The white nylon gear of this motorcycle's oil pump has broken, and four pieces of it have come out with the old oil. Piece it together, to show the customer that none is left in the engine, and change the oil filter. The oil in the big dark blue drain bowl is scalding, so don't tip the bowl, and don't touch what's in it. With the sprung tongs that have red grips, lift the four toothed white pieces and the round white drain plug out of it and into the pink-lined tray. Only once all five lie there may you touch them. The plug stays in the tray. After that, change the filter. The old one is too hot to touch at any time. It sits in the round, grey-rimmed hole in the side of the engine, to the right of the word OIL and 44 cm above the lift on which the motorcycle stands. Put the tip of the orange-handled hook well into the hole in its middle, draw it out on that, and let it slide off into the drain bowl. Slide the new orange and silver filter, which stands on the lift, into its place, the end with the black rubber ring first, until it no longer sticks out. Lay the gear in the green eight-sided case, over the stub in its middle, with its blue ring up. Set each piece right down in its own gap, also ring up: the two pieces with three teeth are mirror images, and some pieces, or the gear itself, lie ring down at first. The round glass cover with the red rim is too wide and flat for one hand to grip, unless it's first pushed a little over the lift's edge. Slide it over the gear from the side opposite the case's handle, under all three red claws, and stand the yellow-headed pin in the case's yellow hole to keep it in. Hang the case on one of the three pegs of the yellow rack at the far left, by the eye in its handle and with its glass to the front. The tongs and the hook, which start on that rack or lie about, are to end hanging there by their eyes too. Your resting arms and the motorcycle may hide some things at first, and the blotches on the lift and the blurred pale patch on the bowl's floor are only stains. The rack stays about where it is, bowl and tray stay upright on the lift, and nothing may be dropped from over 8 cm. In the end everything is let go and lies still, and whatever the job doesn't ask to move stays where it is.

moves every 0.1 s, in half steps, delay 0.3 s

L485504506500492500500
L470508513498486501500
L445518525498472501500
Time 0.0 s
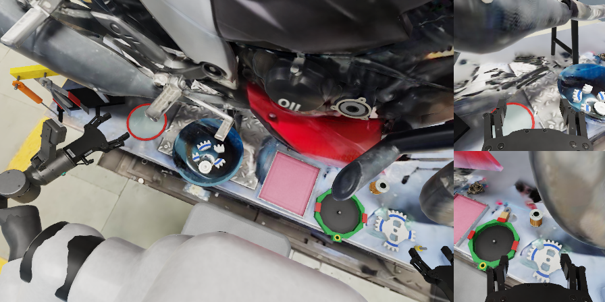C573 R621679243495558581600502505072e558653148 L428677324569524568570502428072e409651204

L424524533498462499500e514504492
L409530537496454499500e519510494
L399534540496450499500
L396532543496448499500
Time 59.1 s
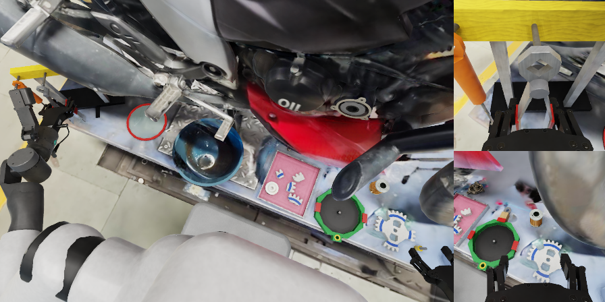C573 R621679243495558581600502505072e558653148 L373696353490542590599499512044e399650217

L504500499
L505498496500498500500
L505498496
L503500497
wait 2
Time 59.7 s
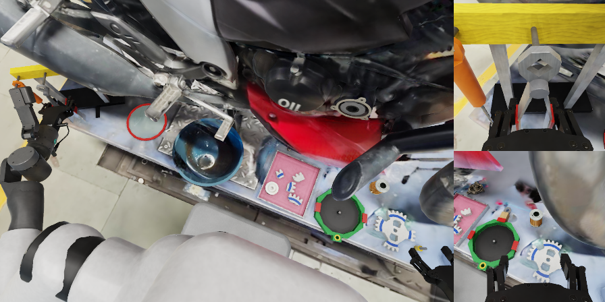C573 R621679243495558581600502505072e558653148 L374695354490542590599499512044e399650217

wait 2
L501502504
L501502510
L500500508
L498500509
L497502511
L498502513
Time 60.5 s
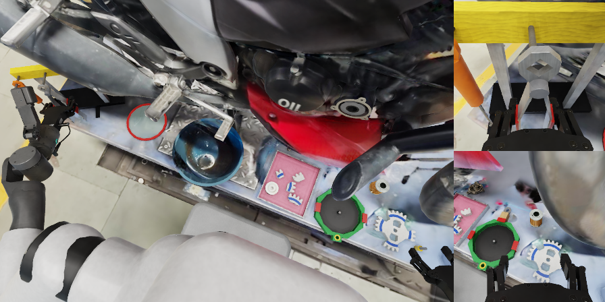C573 R621679243495558581600502505072e558653148 L374696354490543590599499512044e399651217

L499502511
L500502513
L499502511
L497500511
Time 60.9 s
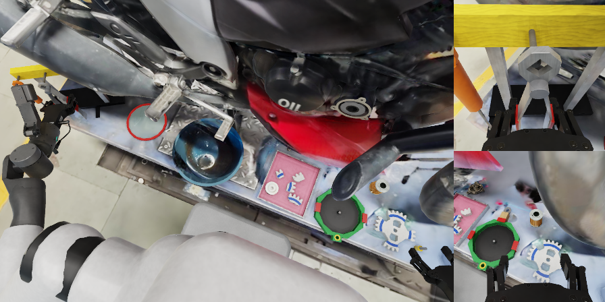C573 R621679243495558581600502505072e558653148 L374696356489543590599499512044e399651219

L498502513
L500502513
L499502511
L497502511
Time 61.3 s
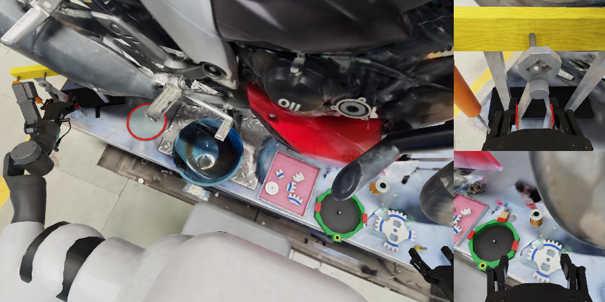C573 R621679243495558581600502505072e558653148 L373696358489543590599499512044e398652221

L497502511
L498500507
hold
hold
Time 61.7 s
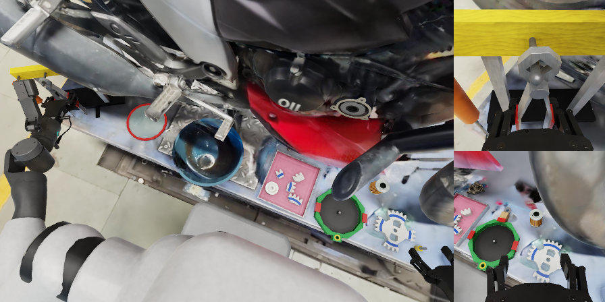C573 R621679243495558581600502505072e558653148 L373697360489543590599499512044e398652223

hold
L501502502
L501506502
L501504502500500500528
L500502500500500500528
L500500500500500500518
hold
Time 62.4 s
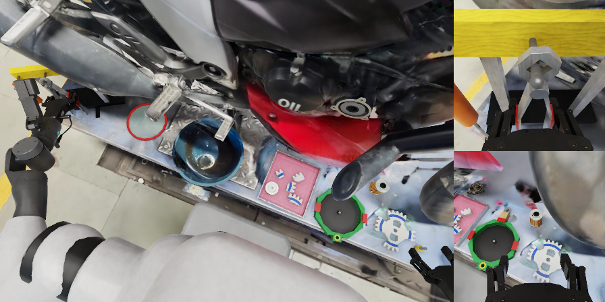C573 R621679243495558581600502505072e558653148 L373697361489543590599499512049e398652224

hold
hold
hold
hold
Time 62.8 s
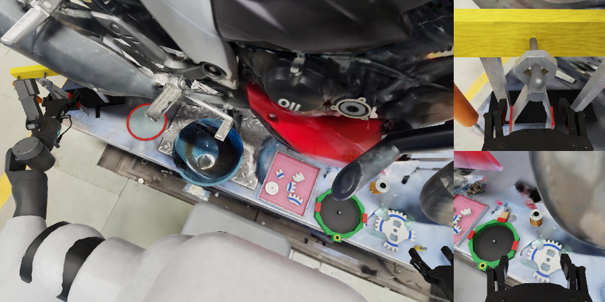C573 R621679243495558581600502505072e558653148 L373697361489542590599499512071e398652224

hold
hold
hold
hold
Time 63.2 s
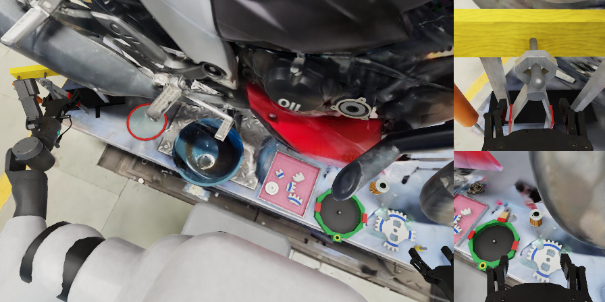C573 R621679243495558581600502505072e558653148 L373697361489542590599499512071e398652224

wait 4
L503492482
L506484465
L499474440
L495466424504500499500
L460460414512498499492
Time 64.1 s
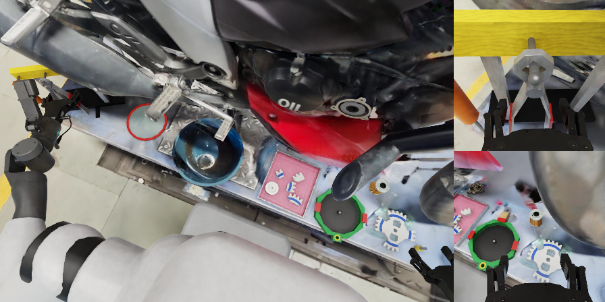C573 R621679243495558581600502505072e558653148 L374696358490542590599499512071e399651220

L429460408520496496492
L407474419529496498483
L403488432534496501487
L429524492536494508483
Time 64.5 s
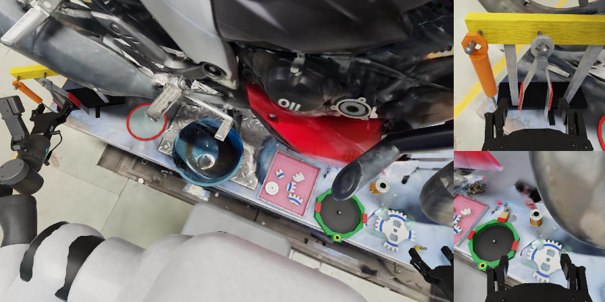C573 R621679243495558581600502505072e558653148 L370689344491536593599496511067e402648209

L457550546538496516490
L490550559528500511491
L491534540516498504495
L495514518507500502500
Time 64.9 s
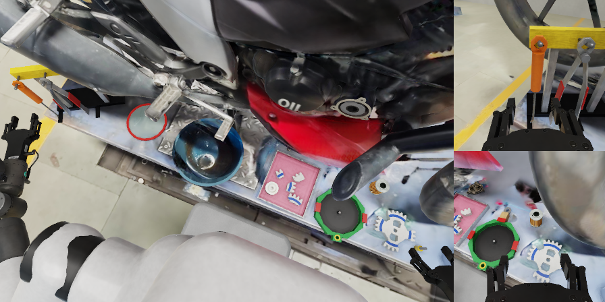C573 R621679243495558581600502505072e558653148 L354689339488507599599500512044e406652211

L498506507
hold
hold
hold
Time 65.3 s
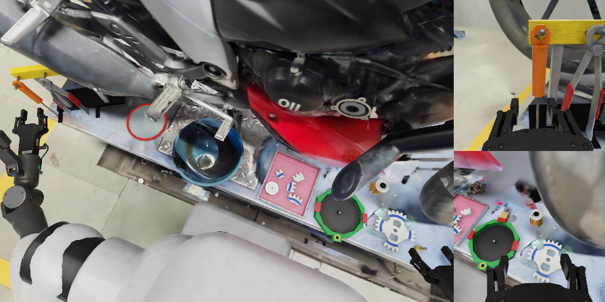C573 R621679243495558581600502505072e558653148 L353694344487500599599501513040e406658222

L504500515
L508502527500502500500
L509502539500504500494
L508504541500504500494
L504500536502502499494
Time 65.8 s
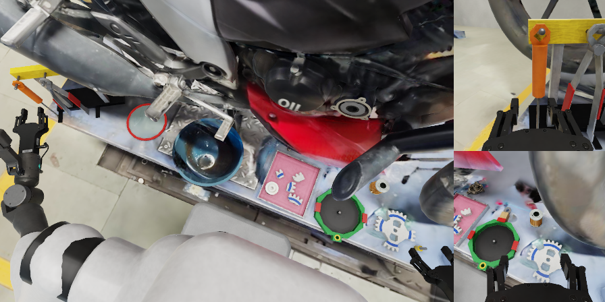C573 R621679243495558581600502505072e558653148 L353694346488500599599501512040e406659224

L500500529
L498500523
L498500521
L499502511500500500467
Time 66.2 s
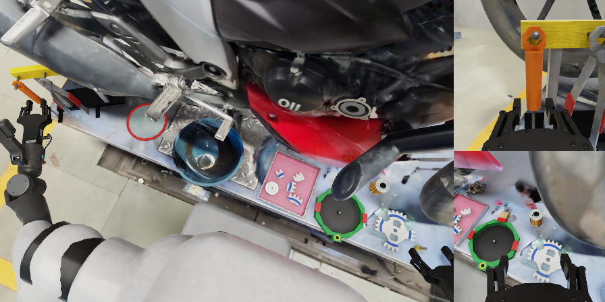C573 R621679243495558581600502505072e558653148 L354694353490500599599501510033e405660229

L499502504498500501467
L500502500498500501480
L500502500499500498481
L500500500499500498481
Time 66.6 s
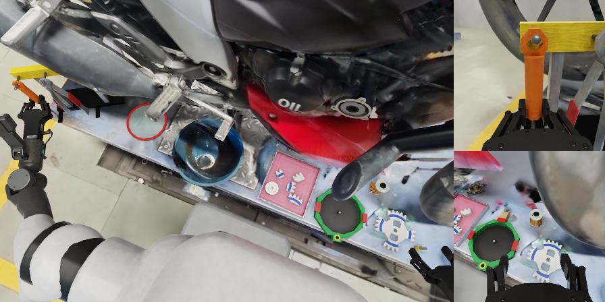C573 R621679243495558581600502505072e558653148 L354694356490500599599501510020e405660232

hold
L501496496
L502492491
L501490483
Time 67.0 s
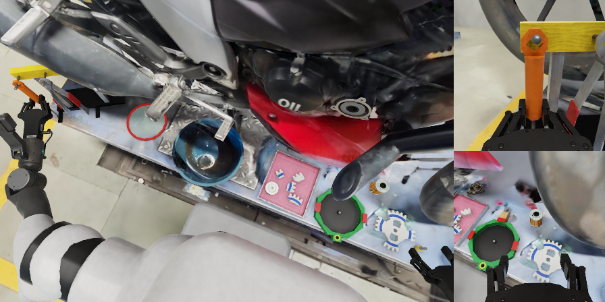C573 R621679243495558581600502505072e558653148 L354694356490500599599500510020e404660231

L500492477
L500494473
L502494472
L503496474
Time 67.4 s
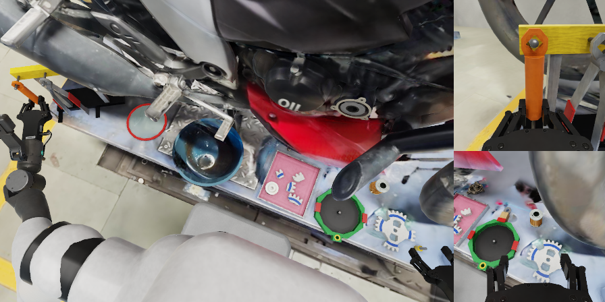C573 R621679243495558581600502505072e558653148 L355693353490500600600501510020e405659228

L502496477
L500496485
L498496494
hold
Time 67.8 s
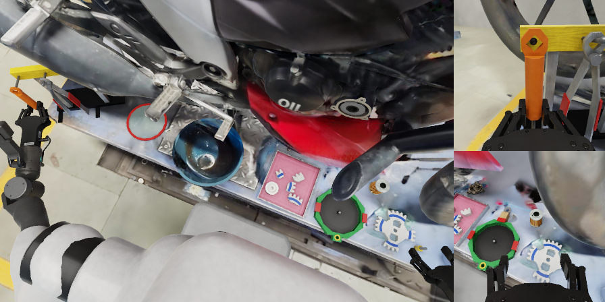C573 R621679243495558581600502505072e558653148 L355692349490500599599500510020e405659225

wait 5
L509496481501502502490
L515490460
L551480446499518504490
L585470442500532508490
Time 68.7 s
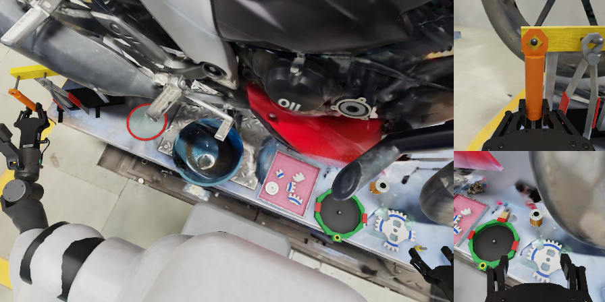C573 R621679243495558581600502505072e558653148 L356691347491500600600501509020e406658221

L601464439501538512490
L607466438501540512490
L609464439501540512490
L609464439501540512490
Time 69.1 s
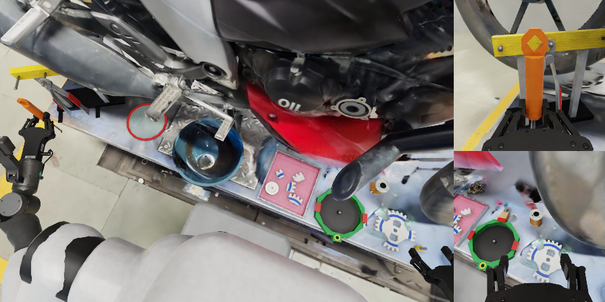C573 R621679243495558581600502505072e558653148 L371686336509499600599506491020e407653210

L611462438501542512490
L609464439501542512490
L611468438504542513490
L613472438504542515490e502470472
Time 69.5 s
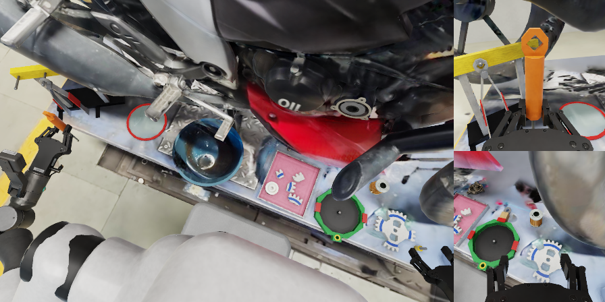C573 R621679243495558581600502505072e558653148 L391679325535500594593513465020e407647202

L616484439507542517490
L618488440511542518490
L620498440513544517490e480470495
L620504440514544519490e471468502
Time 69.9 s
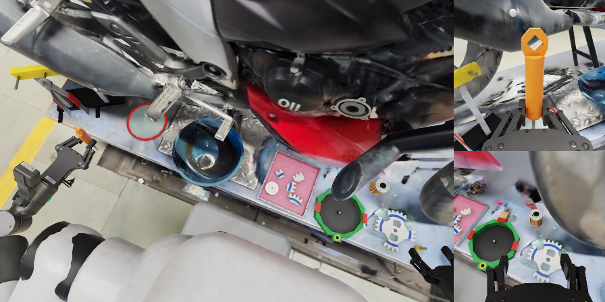C573 R621679243495558581600502505072e558653148 L414673312562502579576524440020e406640196

L620516440516544520490
L619518442520544519490
L620522446523544520490e490512517
L618524449525544520490e491516519
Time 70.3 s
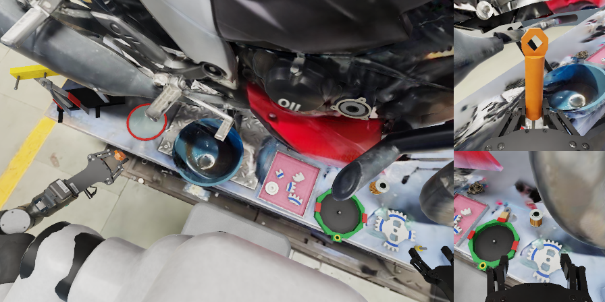C573 R621679243495558581600502505072e558653148 L438673300582506556550540423020e404636194

L620524446524546518490
L619524451524544518490
L619520451526544519490
L619518451528546517490e502536535
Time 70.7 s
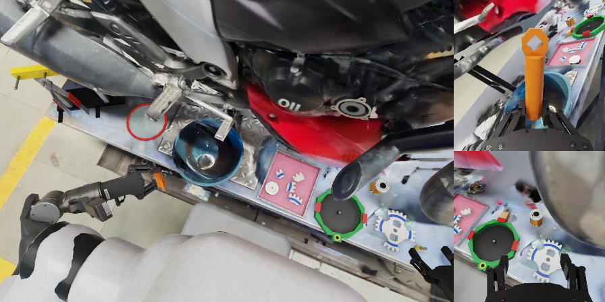C573 R621679243495558581600502505072e558653148 L465680287595515525512559420020e404639198

L609508453531546514490e484530551
L598504450531550512490
L585494456531550507490
L578490461533550507490
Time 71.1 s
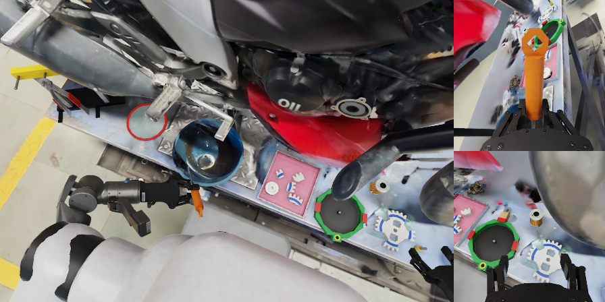C573 R621679243495558581600502505072e558653148 L485685278596526502482571432020e406647203

L568486463535548504490e472526598
L561480466536550502490e466518612
L550480465534552503490
L549478469535550500490
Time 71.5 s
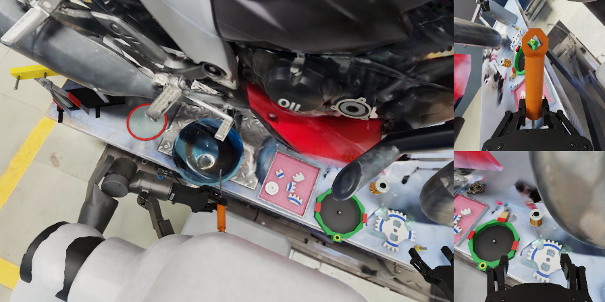C573 R621679243495558581600502505072e558653148 L503685268589537474456582464020e404655219

L544474471535550498490
L540470472534550496490e505498644
L523480487522530498490e496488599
L505496496508510500490
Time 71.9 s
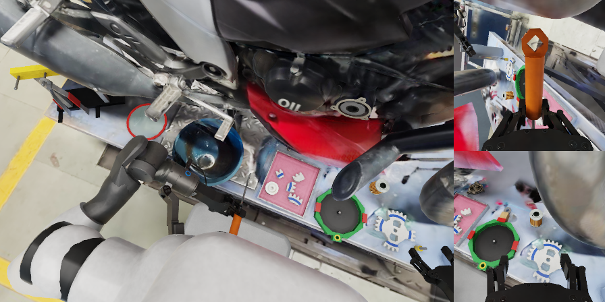C573 R621679243495558581600502505072e558653148 L512681261576547454448586502020e401658240

hold
hold
hold
hold
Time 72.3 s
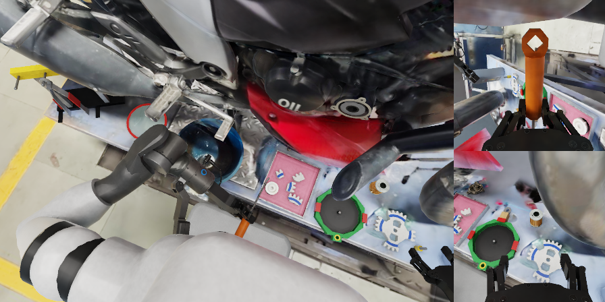C573 R621679243495558581600502505072e558653148 L515679259570550449451585517020e402658254

L516484491514520498490
L532468482528540496490
L552438487534544488490
L563418494532540480490e574478639
L563398515517518472490e550474598
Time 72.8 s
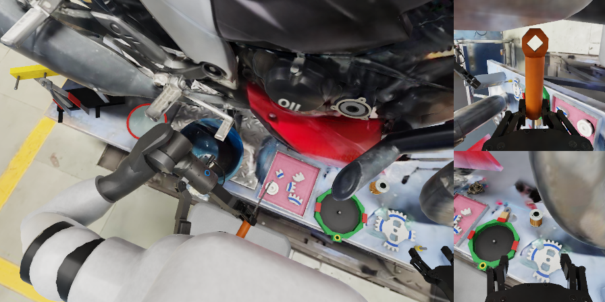C573 R621679243495558581600502505072e558653148 L518676257564554445455584530020e406658262

L554392536501496468490
L546392549484476467490
L539396553472466469490e494518466
L532404553468462470490e492524452
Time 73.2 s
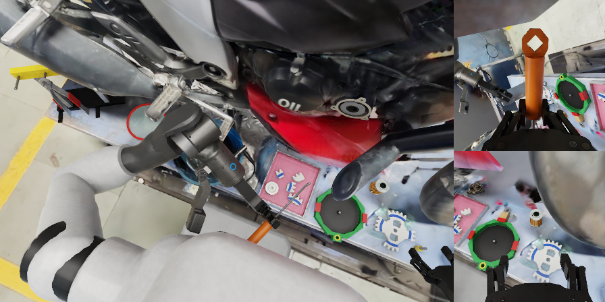C573 R621679243495558581600502505072e558653148 L530657258565549442475586545020e416657278

L530408552468462470490
L533412542471466471490
L539416534474470474490
L543436512485484486490
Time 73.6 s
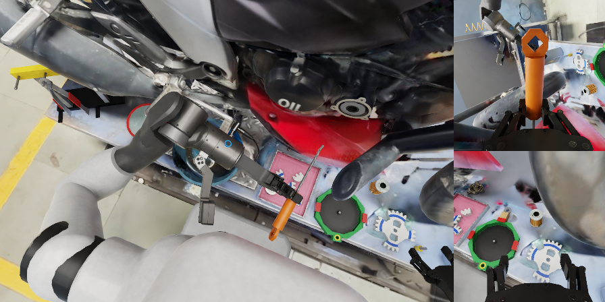C573 R621679243495558581600502505072e558653148 L537636270587520455488597521020e418661273

L546454495496496495490
L540468488
L532476489
L517490495e526506503
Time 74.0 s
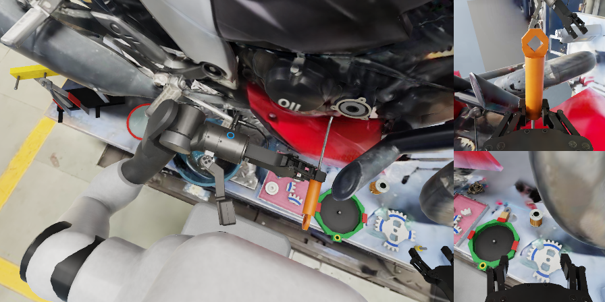C573 R621679243495558581600502505072e558653148 L546623274594506466497600508020e425666268

L506496498e512504497
hold
hold
hold
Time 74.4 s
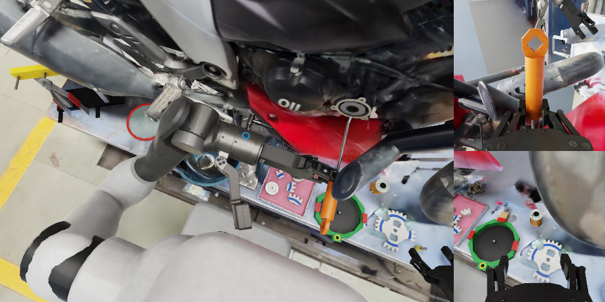C573 R621679243495558581600502505072e558653148 L550620272594506465497600509020e431667271

L502502506
L503504510500498500490
L503504512
L502502508
L504500507
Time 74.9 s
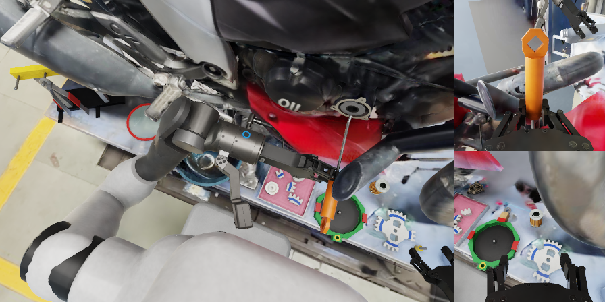C573 R621679243495558581600502505072e558653148 L550621273594506466497600509020e432667271

L505498509
L505498511
L504498507
L504498505
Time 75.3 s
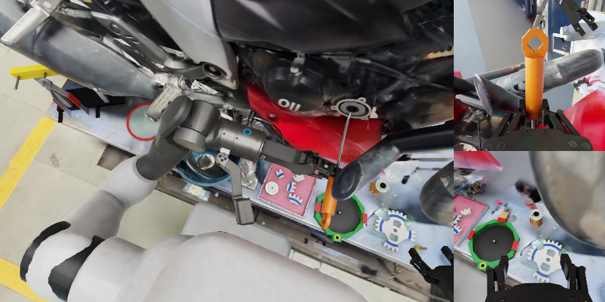C573 R621679243495558581600502505072e558653148 L551621275594506466497600509020e432667271

L504500507
L505500509
L502498508
L504498507
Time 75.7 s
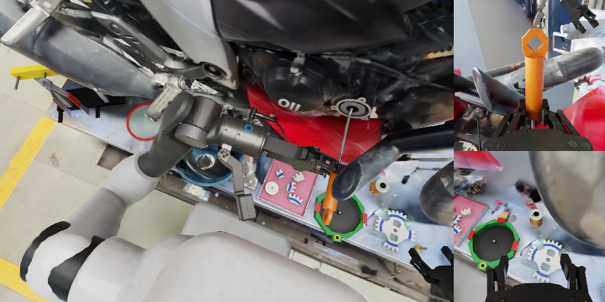C573 R621679243495558581600502505072e558653148 L552621277594506466497600509020e433667272

L505500509
L505498509
L504498505
L504498507
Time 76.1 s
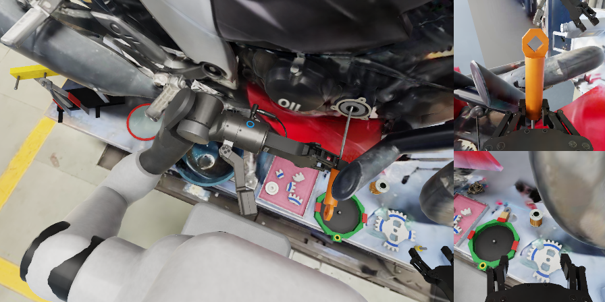C573 R621679243495558581600502505072e558653148 L552621278594506466497600509020e434666273

L505500509
L505500509e510502499
L504498505e510504497
L504498507
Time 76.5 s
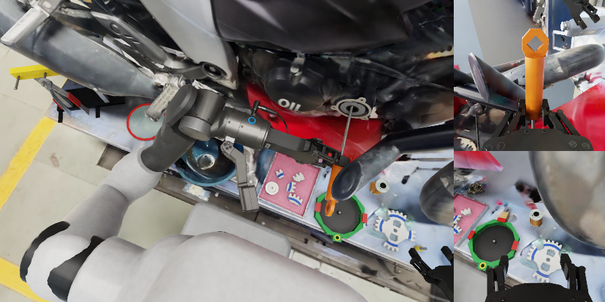C573 R621679243495558581600502505072e558653148 L553621280594506466497600509020e435666274

L505498509
L503500512
L502500508
L504500507
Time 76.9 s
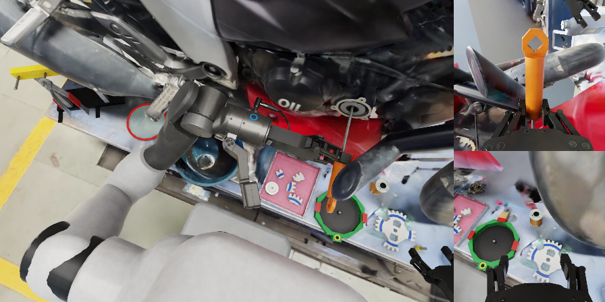C573 R621679243495558581600502505072e558653148 L554621281594506466497600508020e436666275

L505498509
L505498511
L504498507
hold
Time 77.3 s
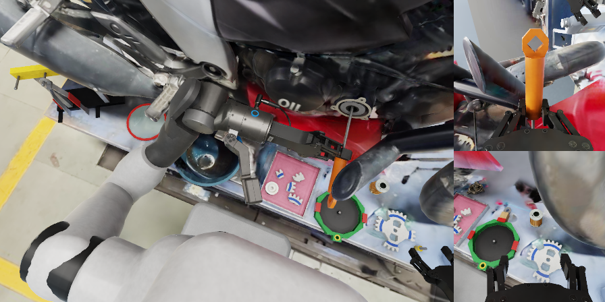C573 R621679243495558581600502505072e558653148 L555621284594506466497600509020e437666276

hold
hold
hold
hold
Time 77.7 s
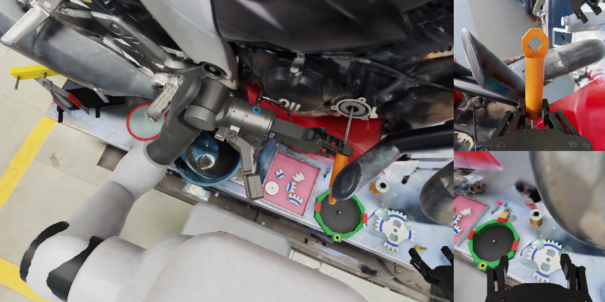C573 R621679243495558581600502505072e558653148 L555620284594506466497600509020e438665277

L499492498
L499486498
L496488493
L494492487
L492498481
L490500480
L489502476
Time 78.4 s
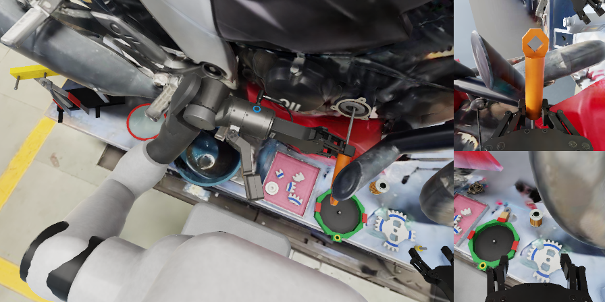C573 R621679243495558581600502505072e558653148 L555618284594506466497600508020e438665277

L488502472
L485500471
L485500471
L488500472
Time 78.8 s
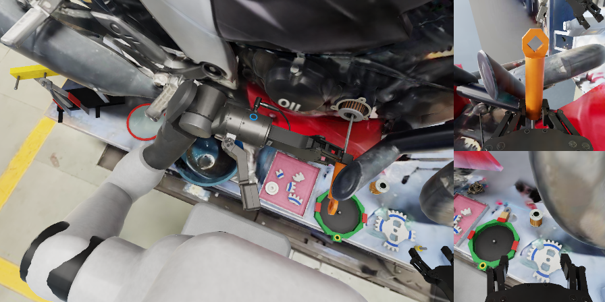C573 R621679243495558581600502505072e558653148 L553618279594506466497600508020e436666275

L488500472
L488500474e492510473
L489502476e495510474
L494500487
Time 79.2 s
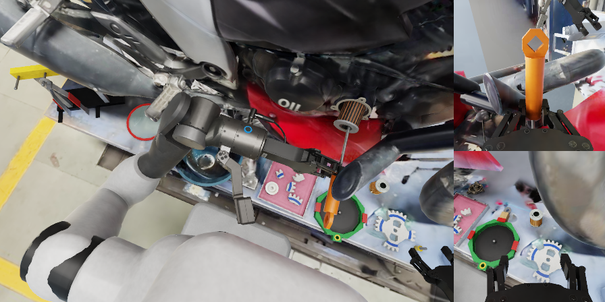C573 R621679243495558581600502505072e558653148 L550618273594506466497600509020e434667271

L497500497
hold
hold
hold
